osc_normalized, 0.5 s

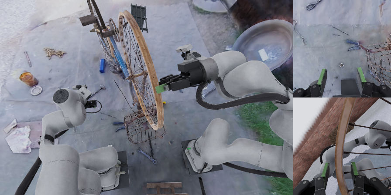R 157 -11 1003, -22 98 -1, 69 15 -71, 48. L 341 375 556, 27 -2 -96, 3 -100 3, 64. Camera -103 66 1447, 46 -7 -89, -16 -99 0

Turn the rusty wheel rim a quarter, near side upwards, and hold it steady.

[-0.004, 0.015, -0.001, -0.003, -0.009, 0.001, 0.56, -0.026, -0.014, -0.332, -0.023, 0.155, 0.035, -0.41]
